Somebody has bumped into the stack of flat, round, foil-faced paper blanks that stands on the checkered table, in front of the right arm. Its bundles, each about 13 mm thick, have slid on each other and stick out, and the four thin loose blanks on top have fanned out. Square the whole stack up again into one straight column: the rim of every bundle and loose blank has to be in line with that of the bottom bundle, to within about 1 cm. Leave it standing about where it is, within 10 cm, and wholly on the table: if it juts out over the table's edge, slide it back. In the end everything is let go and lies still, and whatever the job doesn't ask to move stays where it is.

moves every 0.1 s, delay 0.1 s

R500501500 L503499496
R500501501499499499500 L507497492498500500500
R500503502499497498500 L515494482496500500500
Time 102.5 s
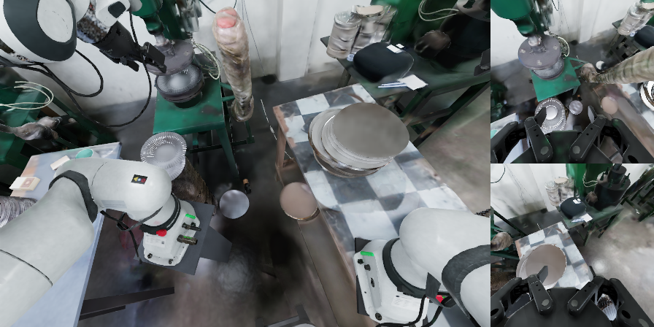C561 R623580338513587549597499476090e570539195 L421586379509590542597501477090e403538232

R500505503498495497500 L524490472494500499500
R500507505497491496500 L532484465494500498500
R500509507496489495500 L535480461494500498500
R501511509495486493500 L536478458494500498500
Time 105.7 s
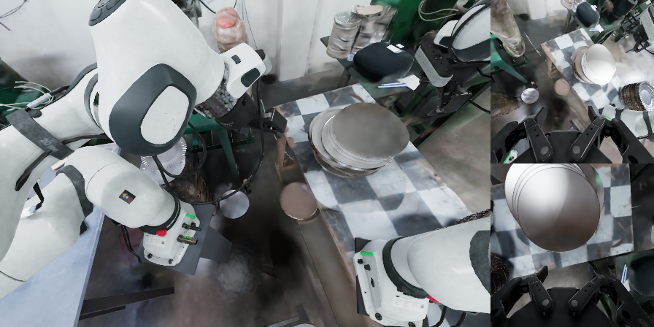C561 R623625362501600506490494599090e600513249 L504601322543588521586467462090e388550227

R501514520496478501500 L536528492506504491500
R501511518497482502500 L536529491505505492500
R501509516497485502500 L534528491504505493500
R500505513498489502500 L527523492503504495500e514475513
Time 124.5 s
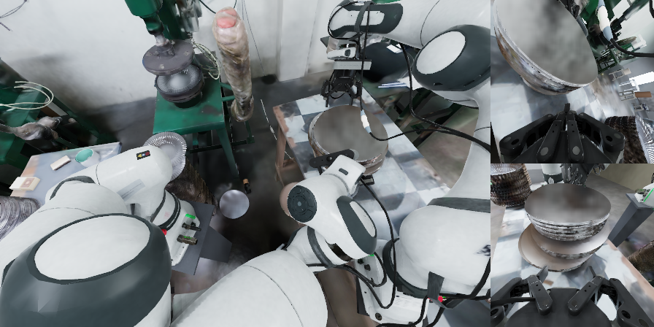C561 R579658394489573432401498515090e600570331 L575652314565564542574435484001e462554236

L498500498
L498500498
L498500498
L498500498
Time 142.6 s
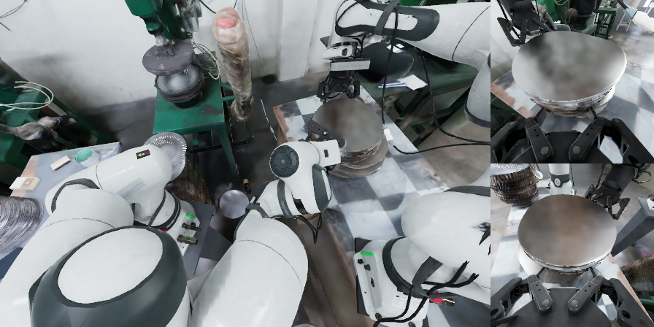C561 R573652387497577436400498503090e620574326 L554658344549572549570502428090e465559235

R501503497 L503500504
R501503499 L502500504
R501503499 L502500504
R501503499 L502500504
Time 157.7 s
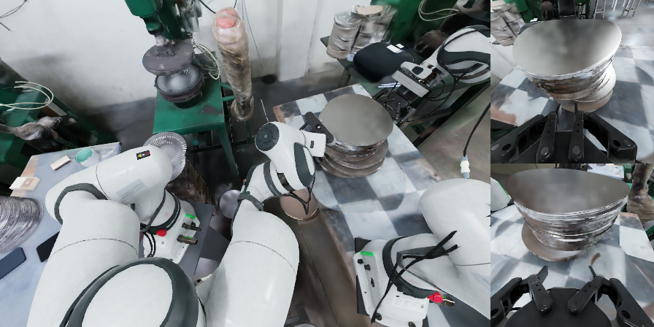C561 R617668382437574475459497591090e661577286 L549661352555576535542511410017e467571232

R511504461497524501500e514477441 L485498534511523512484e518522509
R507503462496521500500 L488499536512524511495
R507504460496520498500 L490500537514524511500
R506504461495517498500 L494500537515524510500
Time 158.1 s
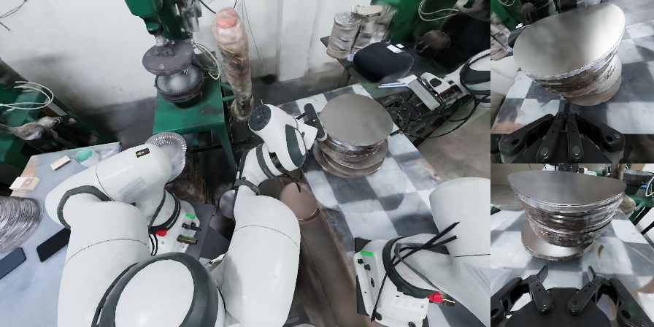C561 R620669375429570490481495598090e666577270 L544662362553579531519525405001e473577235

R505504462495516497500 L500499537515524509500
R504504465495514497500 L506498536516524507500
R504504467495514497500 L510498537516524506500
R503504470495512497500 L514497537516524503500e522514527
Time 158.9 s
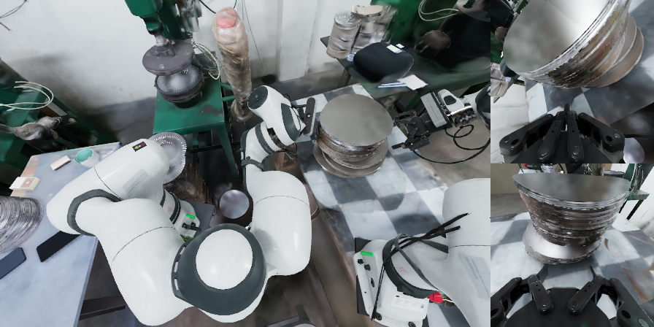C561 R621670364427568506504495600090e667574251 L544665382553579531476549416001e484588247

R504503485495504496500 L515493513508512497500e509490516
R505503485495503496500e492473499 L513493512507510497500
R505503485495503496500 L513492511506509496500
R506503485495502496500 L512490509505507496500
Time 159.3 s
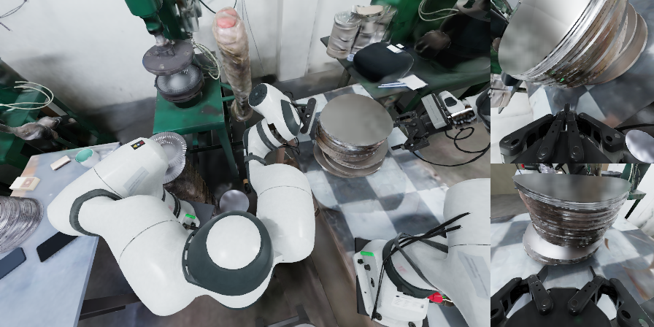C561 R620670363427568508506496600090e667573249 L546666385555578531467554422001e487588251

R506503485496502496500 L512490508505507495500e505483513
R506503485496502496500 L513490508505507495500e505483513
R506503486496502496500 L513490508504507495500
R506503486496502496500 L512489506503505495500
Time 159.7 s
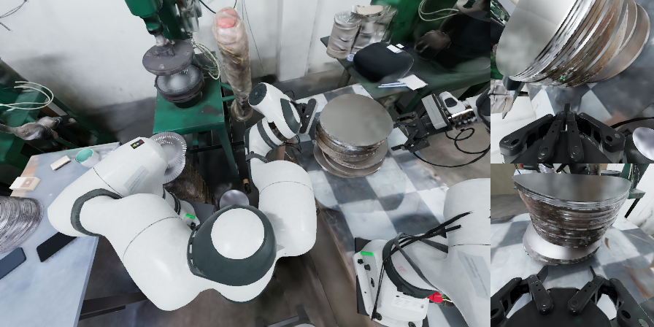C561 R620671363427568508507496600090e667572249 L547667387556577531463556426001e488588253

R506503487496502496500 L511487504502503494500
R505503487496502496500 L510486502501502494500
R506503488496501496500 L510486500501502494500
R506502491497501496500 L509486500501502494500
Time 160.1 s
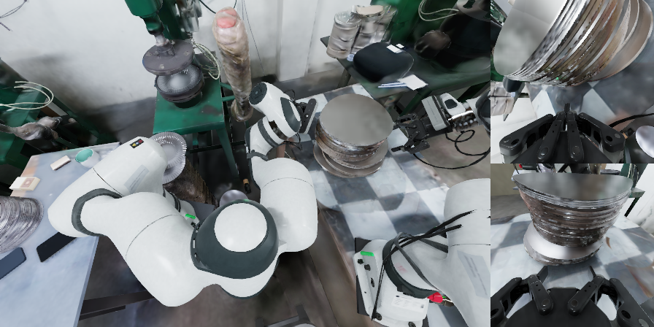C561 R620671361428569508508497600090e666570249 L547668388556577531462557427001e488588255

R506500494498500497500 L509486500501502494500
R505499498 L508487500501502495500
R503499500 L506489499500501496500
R500500502 L504491499
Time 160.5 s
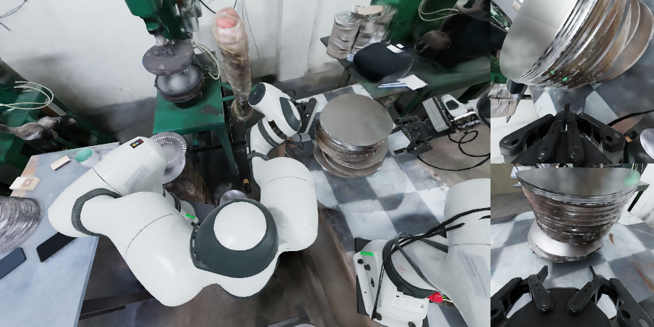C561 R622671358430571506509499600090e665566249 L549666389559575531463559428001e488587255

R499500503 L502494499
R498500503 L500497499
R498500503
R498500503 L497502500
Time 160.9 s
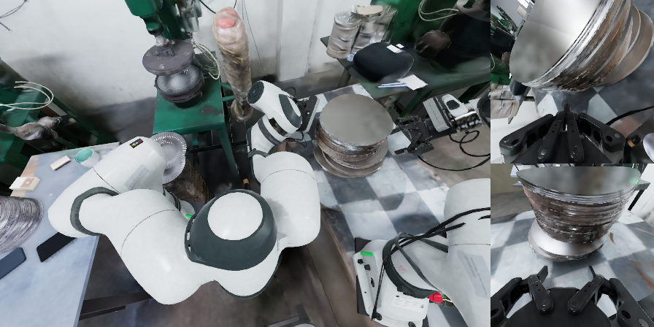C561 R622671358430572506509500600090e665566249 L550663388561573530464559428001e489583256

R498500503 L497503500
R498500503 L497503500
R498500503 L497503500
R498500503 L497503500
R499500503 L497503500
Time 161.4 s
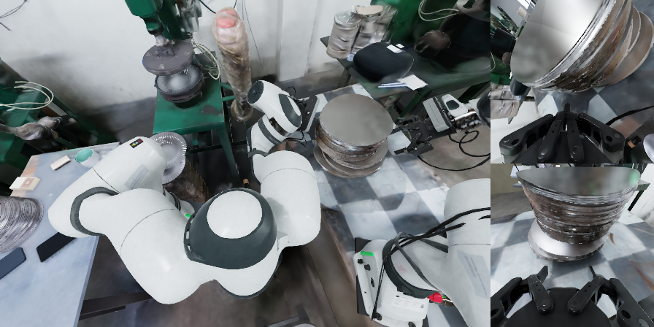C561 R622671359430571506509499600090e665566249 L550663388561573530464559428001e489583256

R500500502 L497503500
R502500502 L497503500
R503500502 L498502500
R504500501 L498501500
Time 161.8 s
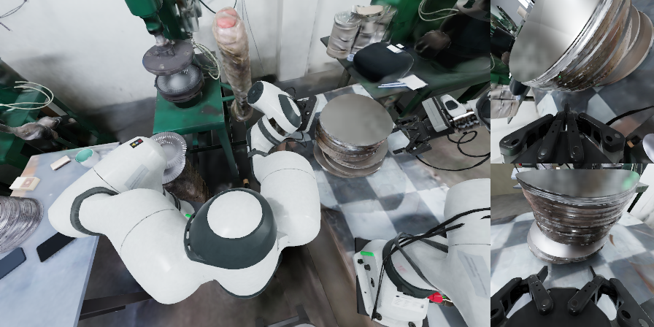C561 R621671359429570507509499600090e665567249 L550664388561573530464559428001e489583256

R503500501
hold
hold
hold
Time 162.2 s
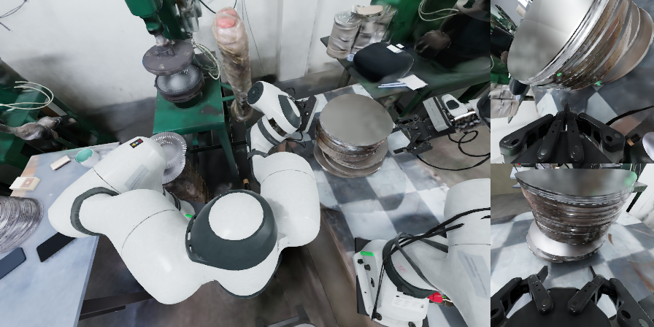C561 R622671359429570507509499600090e665567249 L549664389560574530463559428001e489584256

hold
hold
hold
hold
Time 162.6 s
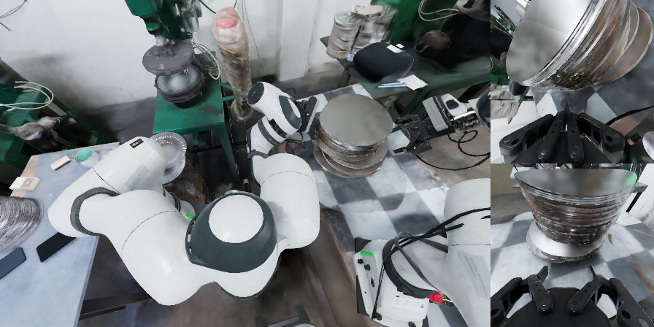C561 R621671360429570507509499600090e665567249 L550664388560574530463560429001e488584256

hold
hold
hold
hold
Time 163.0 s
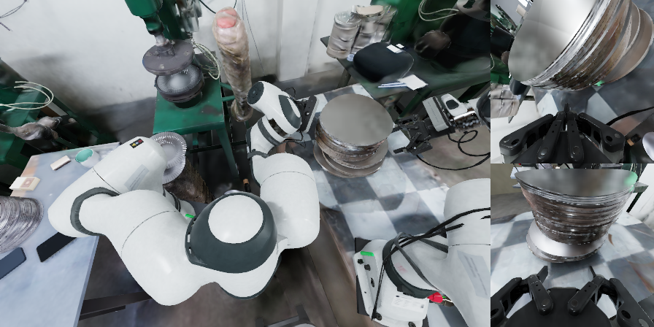C561 R622671359429570507508499600090e665567249 L550664388560574531464559428001e488584255

R495500500 L506501496
R489500501 L511501492
R484500501 L515501490
R481500501 L517501490
R484500501 L514501495e500494501
R485500501 L514502497e501493503
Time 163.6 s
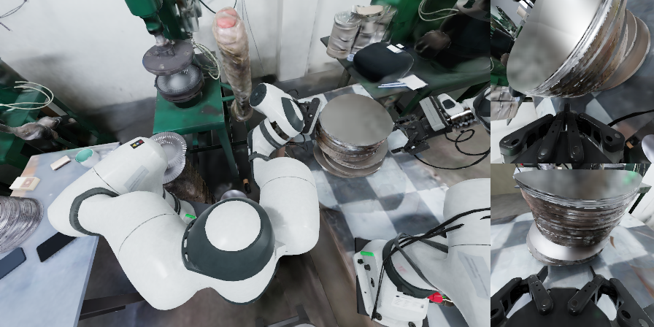C561 R618671360429570505506499600090e665567250 L553663385561573530464559428001e487584253

R486500502500503499500 L513502499
R488500502500504499500 L512503499
R488500502500504499500 L512503498
R489500502499504499500 L513503496
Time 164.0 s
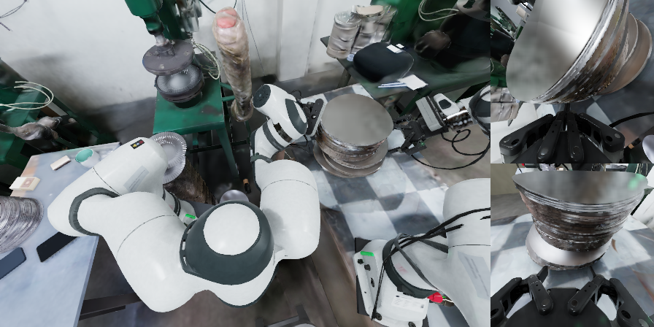C561 R616671360429570505505498600090e665567251 L554663384561573531464560428001e487584253

R489500502499504499500 L513503495
R490500503499504499500 L513502495
R491500503499504499500 L511502496
R492500503499504499500 L511502496
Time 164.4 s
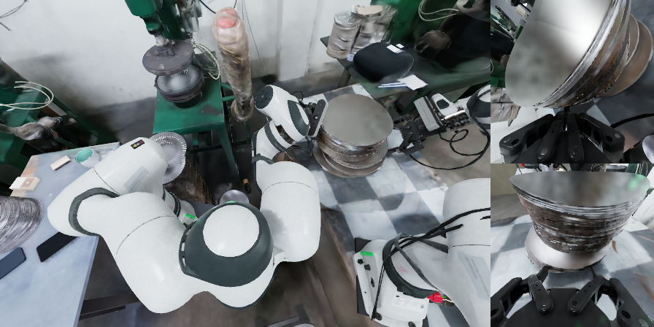C561 R615671360429570505505499600090e665567251 L555663383560574531464560428001e487584252

R494500502500504499500 L511503497
R494500502500504499500 L511503497
R494500502500504499500 L511503497
R494500501500504499500 L511503496
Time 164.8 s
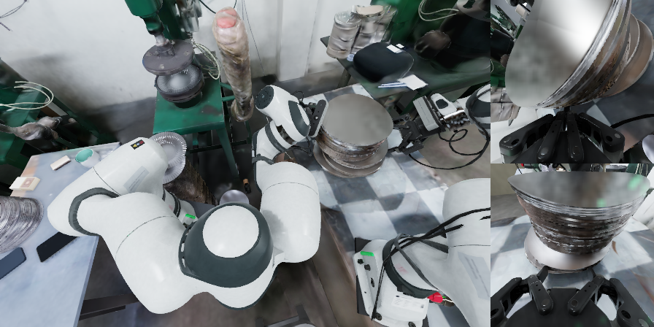C561 R614671361429570505506499600090e665567251 L555663383559574532464560429001e487584252

R495500500499503499500 L511502496
R496499499 L511502496
R495499499 L511502495
R495499499 L511502495
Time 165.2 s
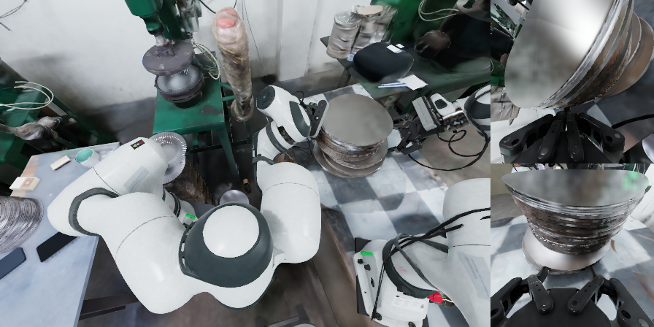C561 R614672361430571507508499600090e665567251 L555663384559574533464560429001e487584252

R495498499 L511502495
R495498499 L511502495
R495498499 L511502495
R495498499 L511502495
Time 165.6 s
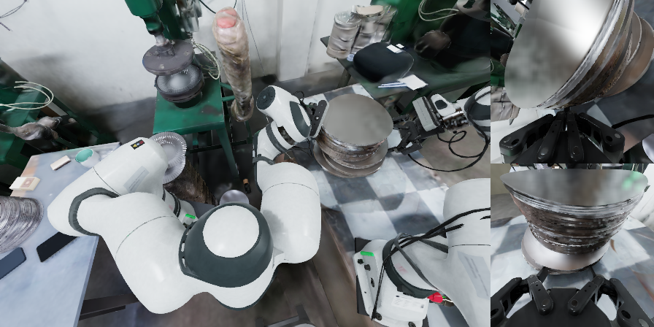C561 R614672361430571507509499600090e665567250 L555663384559574533464560429001e487584252

R495498499 L511502495
R495498499 L511502495
R495498499 L511502495
R495498499 L511502495
R495498499 L511502495
R495498499 L511502495
R495498499 L511502495
R495498499 L511502495
R495498499 L511502495
R495498499 L511502495
R495498499 L511502495
R498498498 L513502493498501499500
R500498497 L515502491498501499500
R500498497 L518502489498502498500
R500498497 L520501487497502498500
R500498497 L522500485497502498500
R500498497 L524500484497503498500
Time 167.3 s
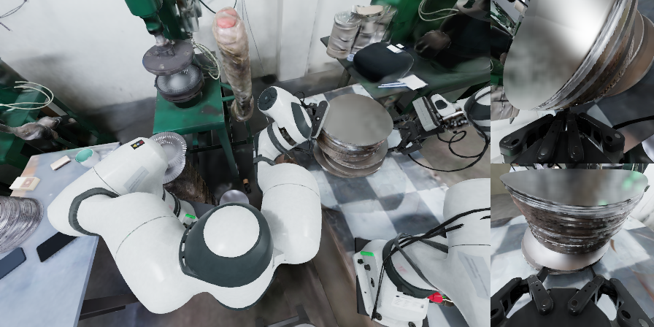C561 R614672361430571507509499600090e665567250 L556664384558574534464560429001e487584252

R500498497 L526500482497503497500
R500498498 L528500480497503497500
R500498498 L529500479497503497500
R500498498 L529500477497504497500
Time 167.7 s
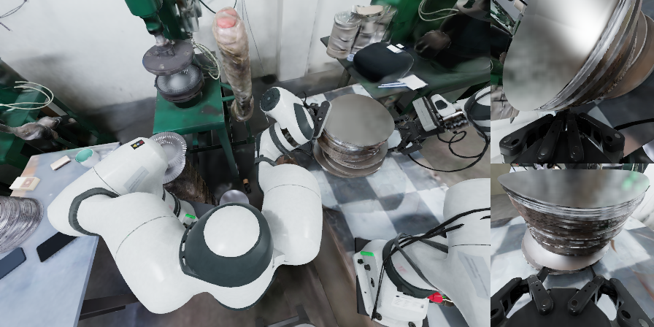C561 R614672360430571507509499600090e665567250 L557664384557574535464561429001e487585252

R501498498 L529500476496504497500e498489500
R501498499 L529499476496504497500e498489499
R501498499 L527499477496504497500
L526498477496504497500
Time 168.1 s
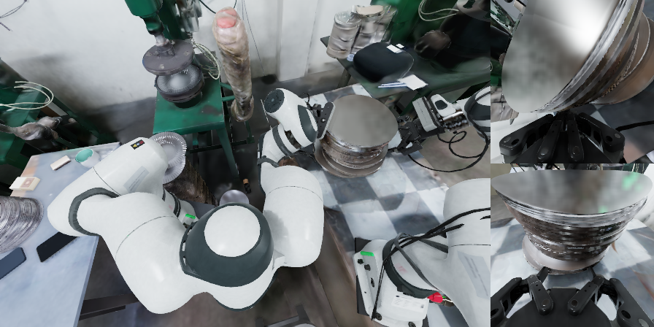C561 R614672360430571507509499600090e665567250 L559664383557574535464561429001e487585252

L525498477496504497500
L525498477496504496500
L522498479496504496500
L520498481496504496500
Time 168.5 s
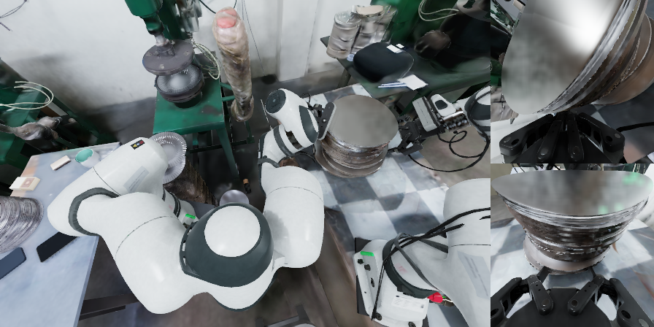C561 R614671360430571506508500600090e665566250 L560664383556575535464561429001e487585252

L518499483496504496500
L515499485496504496500
L513499487496504496500
L511499488496504496500
L511499488496504496500
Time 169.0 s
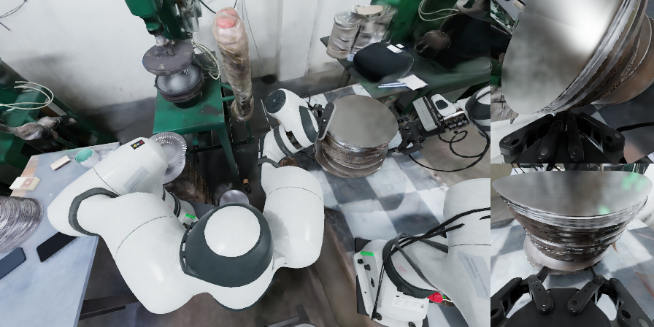C561 R614671360430571506509500600090e665566250 L560664383556575535464561429001e487585252

L511499488496504496500
L511499488496504496500
L511499488496504496500
L511499488496504496500
L511499488496504496500
L511498488497504496500
L511498488497504497500
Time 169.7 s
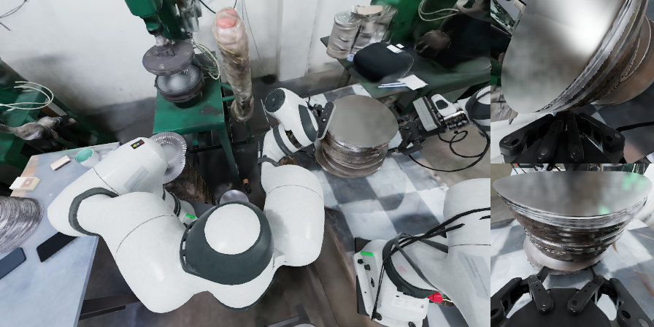C561 R614671360429571506509500600090e665566250 L560665383557575534465560428001e487584252

L511498488498504497500
L511498488498504497500
L511498488498504497500
L511498488498504497500
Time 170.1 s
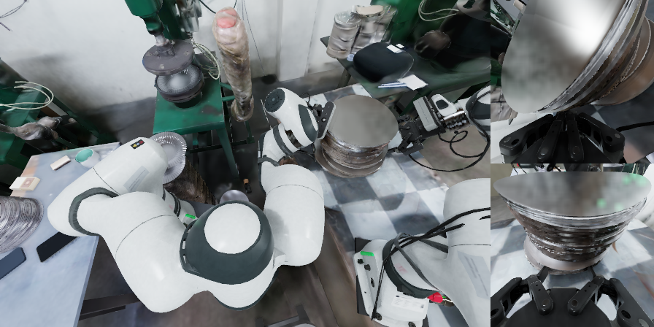C561 R614671360429570506509500600090e665566250 L560665383557575534465560428001e487584252

L511498488498504497500
L511498488498504497500
L511498488498504497500
L514498486498504497500
L516497483498504497500
L519497481498504497500
L522497479498504497500
L525497477498504497500
L528497474498504497500
L530498473498504497500
R499502500 L529498473498504497500
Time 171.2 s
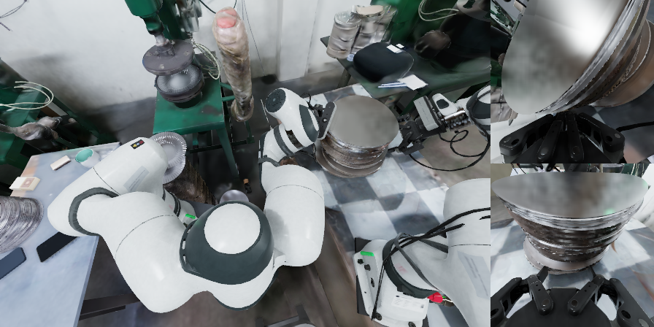C561 R615671360429571507509499600090e665566250 L561664382557574534464560429001e487584252

R499502500 L528498474497503497500
R498502500 L526498476497503497500
R498502500 L522497479498502497500
R498502500 L520497481498502498500
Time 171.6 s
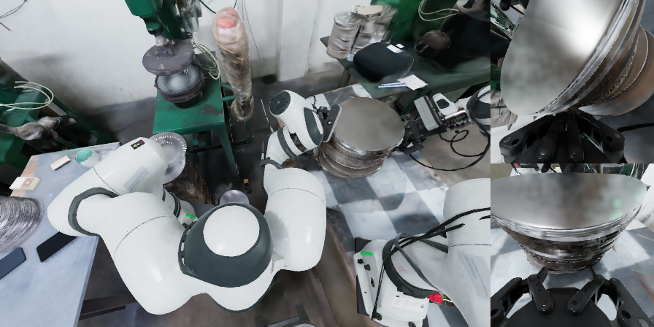C561 R615671360429571507509499600090e665566250 L564665379558574533463560429001e486584252

R498502500 L522497479498502498500
R498502500 L524497478498502498500
R498502500 L524497478497502498500
R498502500 L524497478497502498500
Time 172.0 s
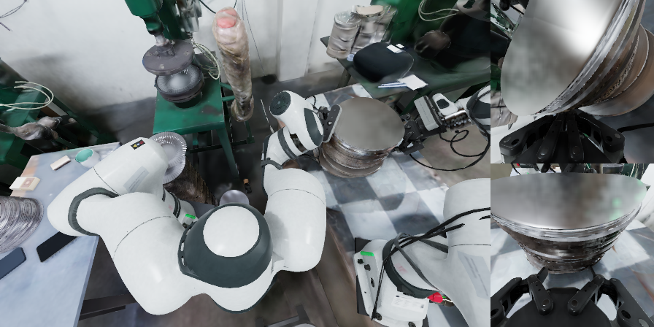C561 R615671360429571507509499600090e665566250 L564665379558574534464560429001e486584251

R498502500 L519497482497502498500
R498502500 L515497485497502498500
R498502500 L512497487497502498500
R498502500 L509498489497502498500
R498502500 L507498491497502498500
R498502500 L504498493497502498500
R498502500 L502498495497502498500
R498502500 L499498497497502498500
R498502500 L498498498497502498500
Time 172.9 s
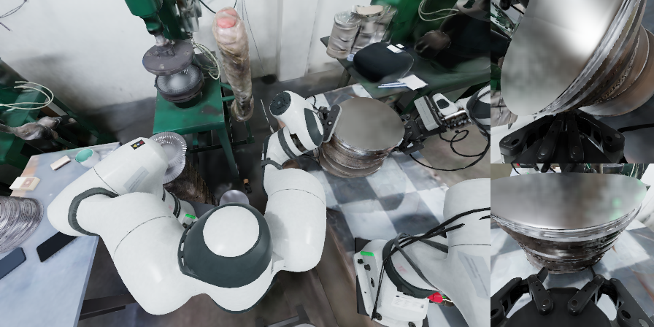C561 R615671360429571507509499600090e665566250 L564665379558574533464560429001e486584252

R498502500 L498498498498502498500
R498502500 L498498497499502498500
R498502500 L498498497
R498502500 L498498497
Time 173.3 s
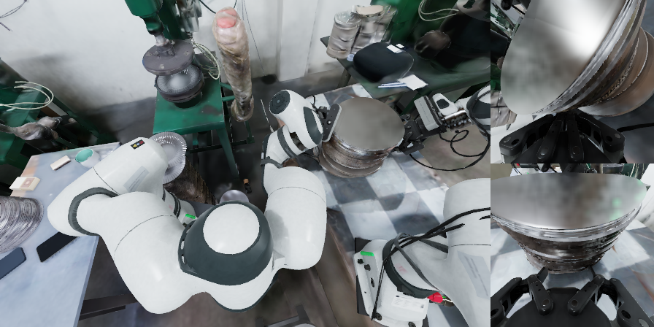C561 R615671360429571507509499600090e665566250 L564665379559574532464559428001e486584252

R498502500 L498498497
R498502500 L498498498
R498502500 L498498498
R498502500 L499498498
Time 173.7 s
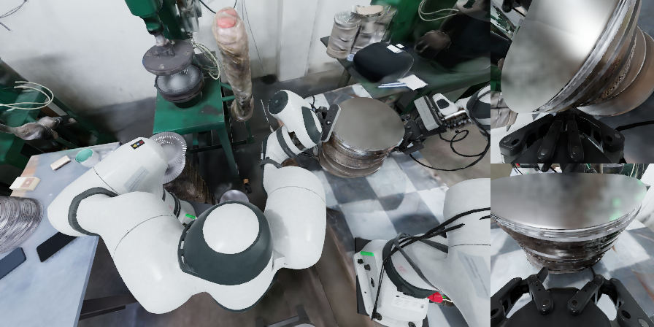C561 R615671360429571507509499600090e665566250 L564665379560574531463560429001e486583252

R498502500 L499498499
R498502500 L500498500
R498502500
R498502500
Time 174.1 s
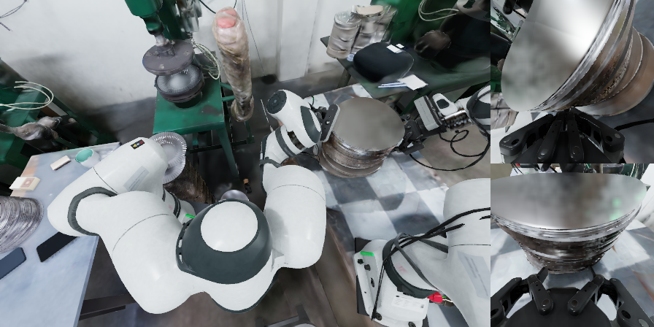C561 R615671360429571507509499600090e665566250 L564665378560574530463559428001e486582252

R498502500
R498502500
R498502500
R498502500
R498502500
R498502500
R508502499 L493499506
R518502498 L485499512
R521502507500492500500 L478499517
R523502515500483500500 L470499522
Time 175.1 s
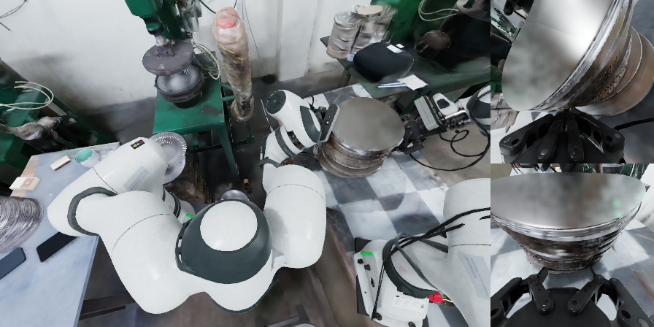C561 R616671360430571506508499600090e665567253 L563664378561573530463560429001e486582252

R518502523500476500500 L465501512496492503500
R513503530500473500500 L463503500492485506500
R508504532500473500500 L466504486488480508500
R506506529500473499500 L467504476486476509500
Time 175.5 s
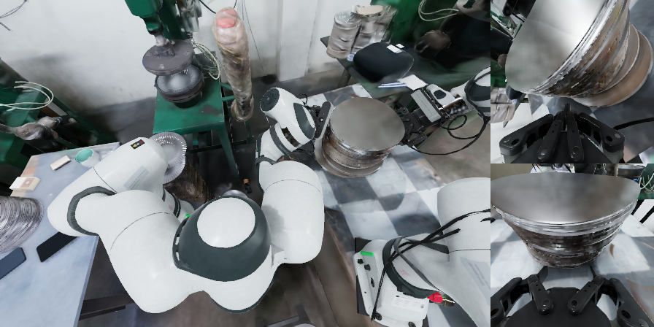C561 R616670368430571489483499599090e665570266 L557665379557576530468554422001e485578251

R507506525500473499500e487515564 L469504470486475509500
R509506522500474499500e484515560 L469505468486474508500
R511506519500475499500 L471506469486474507500
R511506518500476499500 L473506471486474506500
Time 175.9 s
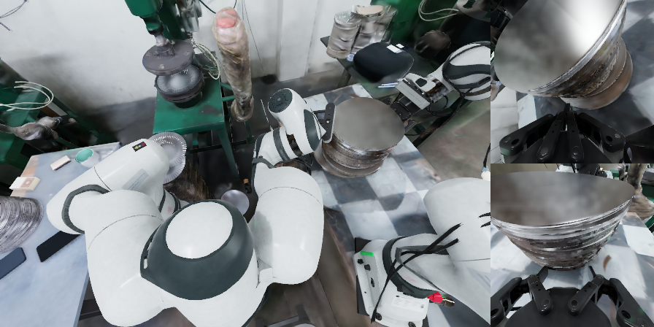C561 R612670377436571471457498590090e660574286 L554665366546584528485539409001e480571247

R511506516500477499500 L476506472486474504500
R511507515500478498500 L479506473486474503500
R510508514500479498500 L482505473486474502500
R510508513500480498500 L485505473487474502500e486488490
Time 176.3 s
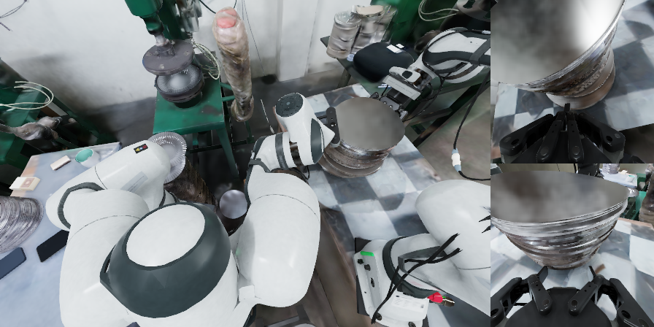C561 R608670383443571458438497579090e653577300 L552667354540589522506522403001e475565243

R511508511499481498500 L489504474487475500500e487490490
R512507510499482498500 L492505474487475499500
R512507509499483498500 L495506474487475498500
R513506508500484498500 L497507474488475498500
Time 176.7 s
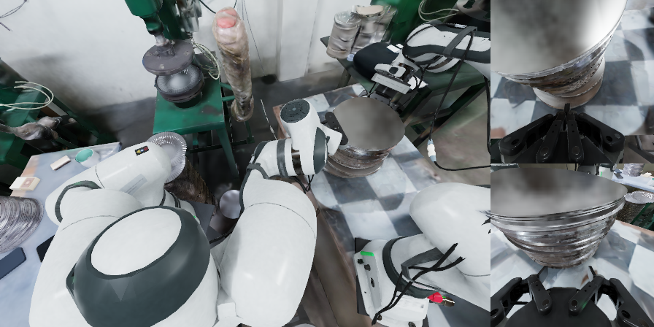C561 R604671387452571449425497566090e645580311 L554668343540590517529505404001e471561241

R513506506500485498500 L501506476488475496500
R514505505500486498500 L505505477489474495500
R515505504499487498500 L509504480491474493500
R515505503499488497500 L514504482492474491500
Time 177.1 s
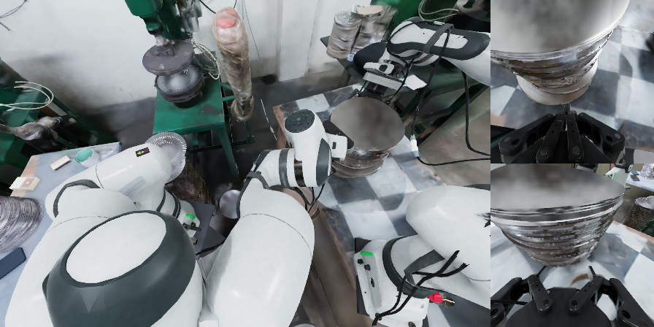C561 R600671390460572443416496554090e638583318 L557669332541590512550489414001e468559239

R516505503499489497500 L520504484493474489500
R516505502499490497500 L524504485494474489500
R517504501499491497500 L528505489495473488500
R519504501499492498500 L531505491496473487500
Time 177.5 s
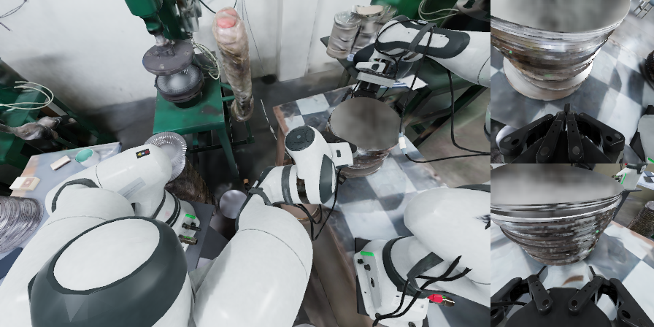C561 R597671391466572439411496545090e632584322 L564670323549586513566474430001e466559237

R520503500499493498500 L531505495498475487500
R522503499499494498500 L529505500500477489500
R522503499499495497500 L525506505502480491500
R523504498499496497500 L523507511503483492500e507539487
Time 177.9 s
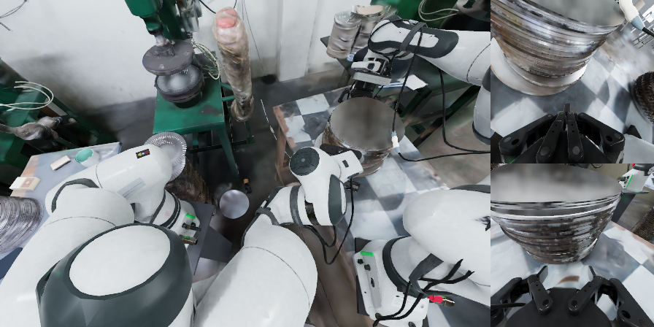C561 R595671392469572438408496540090e629585324 L572670315556581518575460447001e466560235

R524504497499497497500 L520508516504485493500e509541488
R524503497499497497500 L517509519506487495500
R525503497499498497500 L514510520506488496500
R525503497499498497500 L513510519506489496500
